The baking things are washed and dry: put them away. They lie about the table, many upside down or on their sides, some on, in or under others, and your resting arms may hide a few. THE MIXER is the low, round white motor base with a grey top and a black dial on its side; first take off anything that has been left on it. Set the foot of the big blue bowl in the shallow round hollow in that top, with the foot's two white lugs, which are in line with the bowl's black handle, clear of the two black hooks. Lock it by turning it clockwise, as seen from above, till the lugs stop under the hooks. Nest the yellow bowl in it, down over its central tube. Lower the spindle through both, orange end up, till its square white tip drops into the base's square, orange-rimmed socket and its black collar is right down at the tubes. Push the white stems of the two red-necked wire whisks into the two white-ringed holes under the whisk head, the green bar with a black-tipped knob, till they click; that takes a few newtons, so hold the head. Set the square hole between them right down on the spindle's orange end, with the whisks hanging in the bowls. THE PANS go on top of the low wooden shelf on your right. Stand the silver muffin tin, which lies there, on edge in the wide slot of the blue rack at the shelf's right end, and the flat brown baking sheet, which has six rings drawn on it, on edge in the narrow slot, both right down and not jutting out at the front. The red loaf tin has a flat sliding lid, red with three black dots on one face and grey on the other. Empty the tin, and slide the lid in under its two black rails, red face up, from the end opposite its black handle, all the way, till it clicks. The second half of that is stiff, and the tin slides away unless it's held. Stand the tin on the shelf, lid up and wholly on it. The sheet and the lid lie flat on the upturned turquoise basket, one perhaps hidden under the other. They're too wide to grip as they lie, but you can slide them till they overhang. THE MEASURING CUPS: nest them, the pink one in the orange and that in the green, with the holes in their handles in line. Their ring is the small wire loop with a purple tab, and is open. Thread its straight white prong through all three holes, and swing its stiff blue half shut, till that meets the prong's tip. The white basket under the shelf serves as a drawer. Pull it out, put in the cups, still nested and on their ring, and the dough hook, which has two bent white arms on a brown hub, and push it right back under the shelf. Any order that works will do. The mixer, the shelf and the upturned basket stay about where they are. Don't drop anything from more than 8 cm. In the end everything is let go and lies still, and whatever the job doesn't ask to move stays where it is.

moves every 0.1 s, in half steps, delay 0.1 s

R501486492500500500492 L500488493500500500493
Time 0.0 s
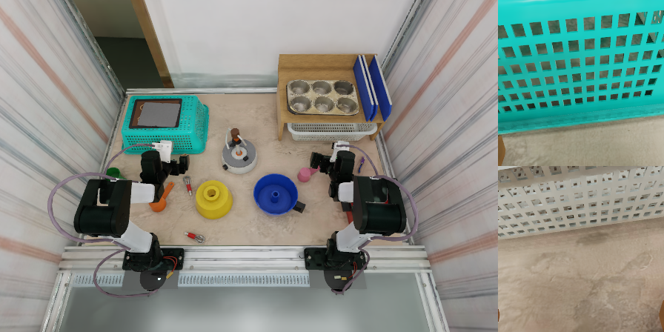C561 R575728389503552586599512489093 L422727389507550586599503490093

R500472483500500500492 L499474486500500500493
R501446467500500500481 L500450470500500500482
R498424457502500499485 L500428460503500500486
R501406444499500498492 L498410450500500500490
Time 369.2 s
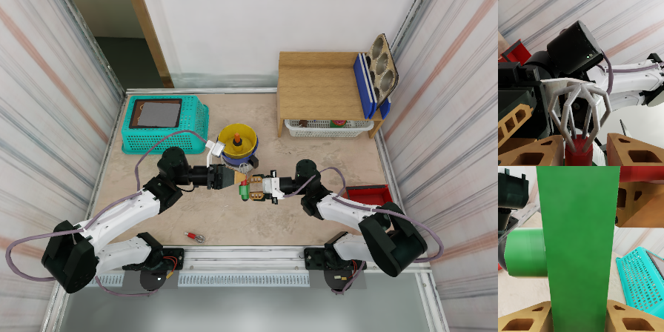C561 R494690337400507500497452588025 L495669335600503497501414449020

R498502504 L500518490
R498502504 L500518493
R498502504 L500516493
R499502506 L500512493497502502517
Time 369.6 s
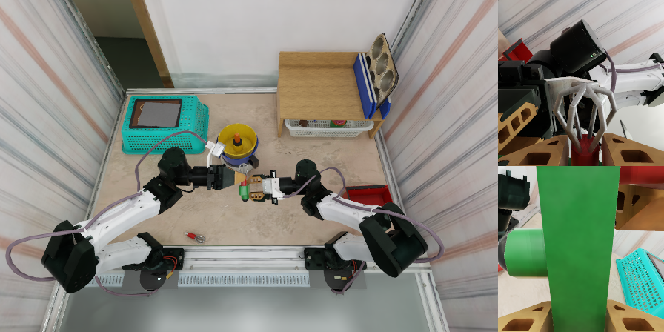C561 R494690337400507500497452588025 L495670334600504498502413450017

R499502506 L499506496498500501518
R499502506 L499504496498500501510
R499502506
hold
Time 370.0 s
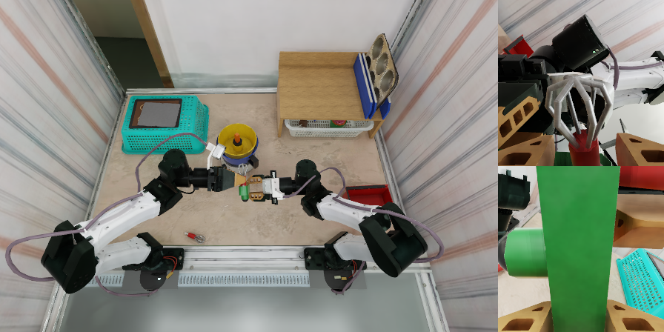C561 R494690337400507500497452588025 L495671334600504497502413451034

hold
hold
R500496500
R500496500
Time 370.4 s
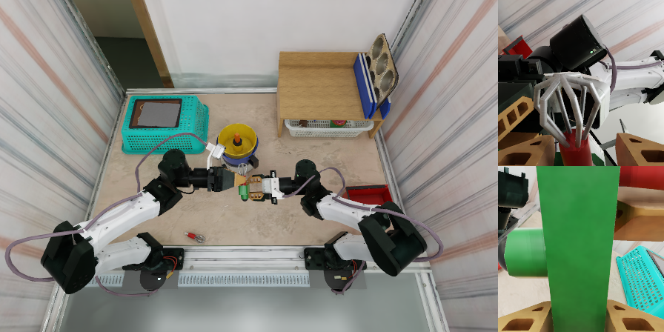C561 R494691337400508501497453588025 L495671334600504497502413450034

R500496500
R500496500
R500496500
R500496500
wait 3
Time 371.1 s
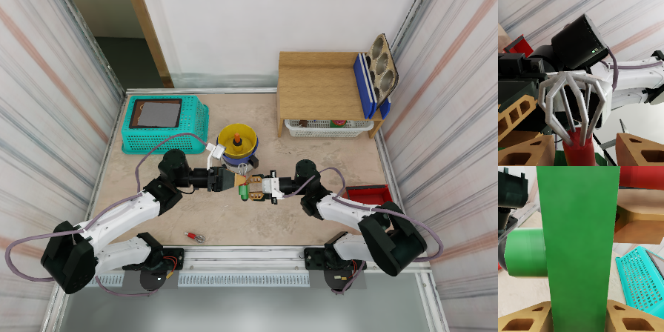C561 R494691337400507501497452588025 L495671334600504497503413451034

hold
L472500503
L448498503
L448498501
L456502495514506505500
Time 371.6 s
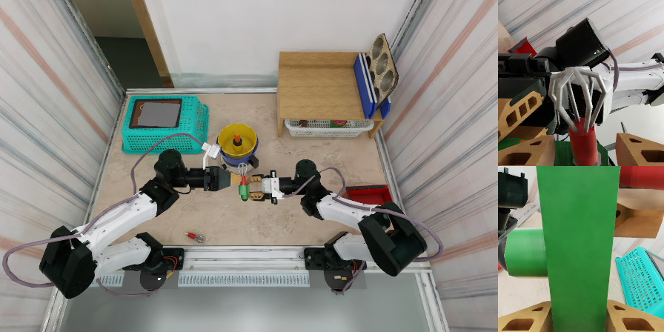C561 R494690337400507501497452588025 L491670335600504501504413451034

L466512488525510511500
R500500497484502499490 L476518488539508516500
R502500496468504496490 L485512489549506516500
R502500493454506494490 L495502489556508516500
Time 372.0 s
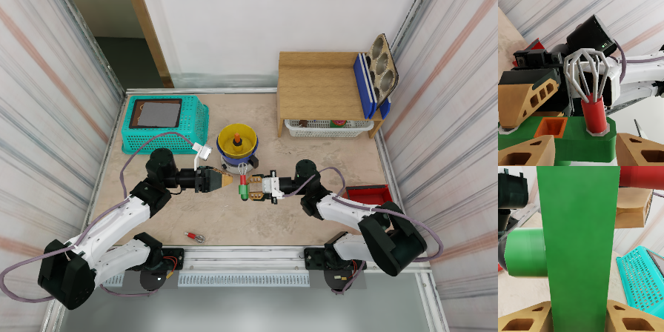C561 R494690337400507501497455589025 L486673335600510501509418443034

R504502492447508492490 L498496494562506517500
R503506490440508489490 L500494500565504517500
R504510492437508489490 L502496499565502517500
R502510493436508487490 L501498502565502517500
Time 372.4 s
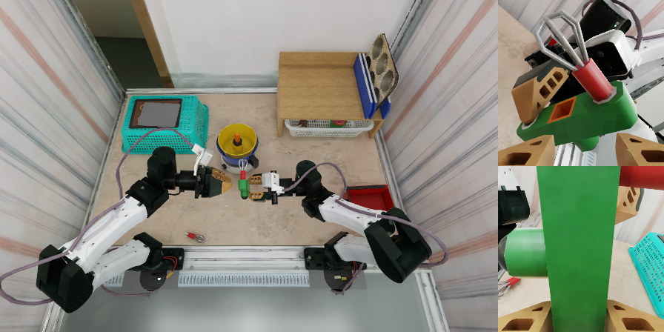C561 R494690336401510502500479598025 L485676333598519502514438423034

R502508493436508487490 L500498503565500517500
R502504493437506489490 L499494506565500517500
R501496494439508490490 L499490506566500516500
R499492496440508492490 L500488507566500516500
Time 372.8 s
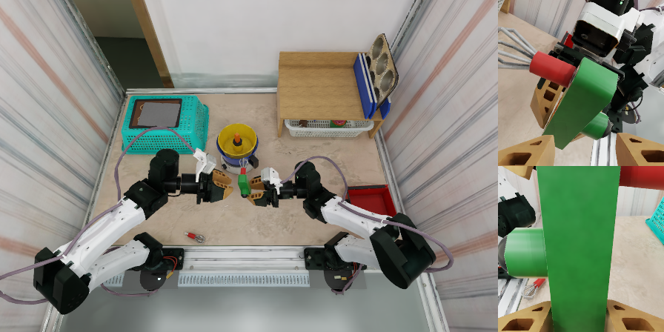C561 R495693335401516503504506600025 L485678333596526508518459411034

R499488496442508493490 L500488507566500516500
R499488496442506493490 L499488508566500516500
R500486493442506493490 L500486510566500516500
R500486493442506493490 L500486510565500517500
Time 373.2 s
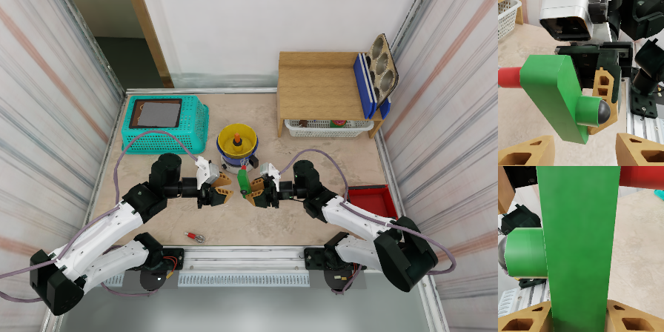C561 R495694334402521502510538592025 L485680332593533516520491402034

R500484490444506494490 L500488510565498517500
R500484490444506494490 L498490511562498517500
R502484489444506494490 L498490514561498515500
R500484490445504493490 L498496514555498514500
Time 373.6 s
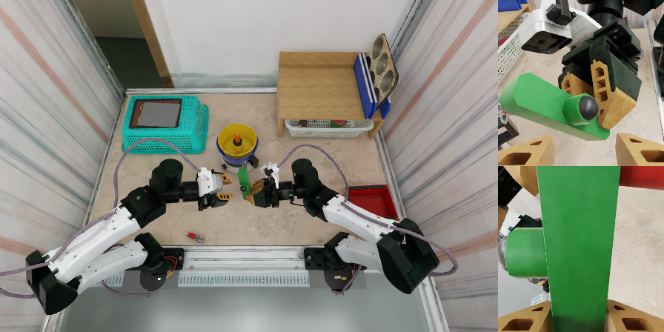C561 R496695333403525500515559579025 L485680332591535523518516403034

R499482488446504495490 L499500513548498515500
R499480488452502495490 L498504511541498512500
R501482487458500496490 L498502511534498510500
R499480486466498498490 L500498510526498506500
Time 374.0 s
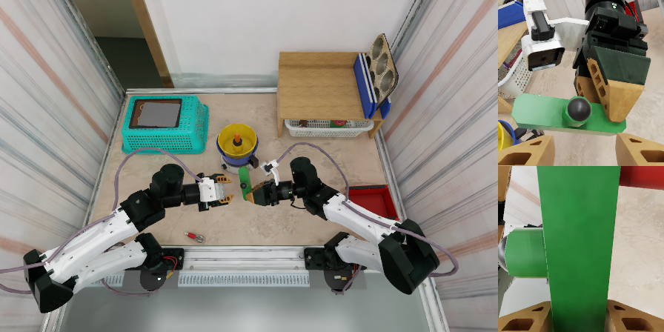C561 R496695333404528499522577560025 L485681332588536530516537408034

R499478486473498500490 L501494509520500503500
R499478488481496501490 L503490508516500501500
R499476488488494504490 L502490506512500499500
R497474490495492504490 L504490505509500499500
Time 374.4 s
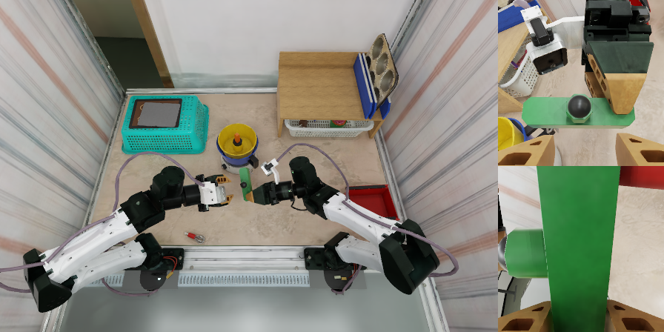C561 R496696332405530497525584547025 L484682333587537534516544411034

R497472490498492504490 L505490504508502497500
R497472490501492504490 L504490502508502497500
R499472491501492504490 L504490502505502496500
R499476491504492505490 L504492502
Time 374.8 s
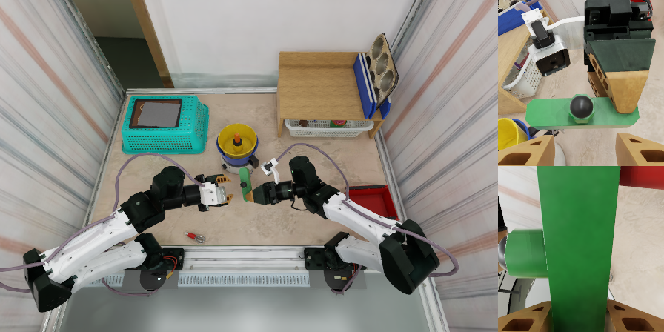C561 R496695332405530496525585546025 L485681333587536534515546412034

R500484493502494503490 L503494500
R500494497 L503496500
hold
hold
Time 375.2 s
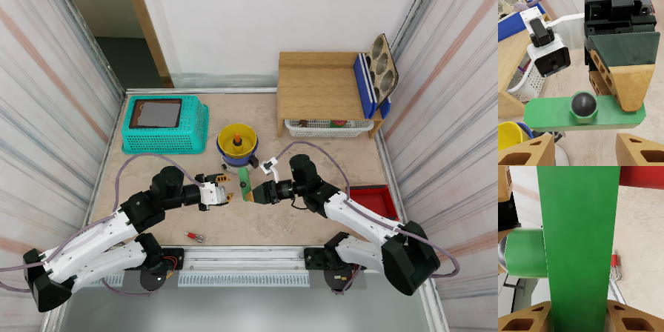C561 R496693331404528493522586547025 L485680333587534535516547413034

hold
hold
L519498509501498494500
L532494514502498489500
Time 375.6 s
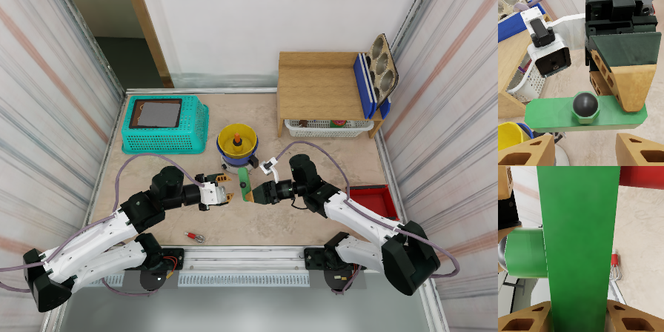C561 R496692331404528493521585547025 L485680333588534535516547413034

L532494514502498489500
L529506516498496494500
L524510512496496498500
L519508509
